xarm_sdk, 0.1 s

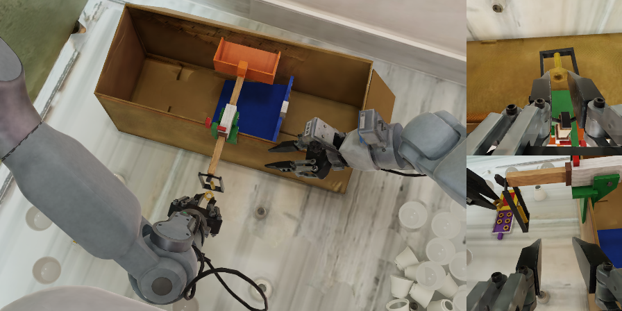R 423 8 229, -16 80 -57, 99 9 -14, 31. L 318 101 209, 55 0 -83, 3 100 1, 17. Camera 110 -14 1211, 29 9 -95, 30 -95 0
right.set_servo_cartesian([423.0, 7.5, 229.5, -166.4, -53.8, 84.4])
right.set_gripper_position(259)
left.set_servo_cartesian([317.8, 101.0, 208.6, 179.0, 33.5, 177.9])
left.set_gripper_position(139)

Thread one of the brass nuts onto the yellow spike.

right.set_servo_cartesian([423.2, 7.6, 229.3, -166.4, -53.8, 84.4])
right.set_gripper_position(268)
left.set_servo_cartesian([326.3, 105.4, 208.3, 180.3, 35.0, 181.8])
left.set_gripper_position(22)
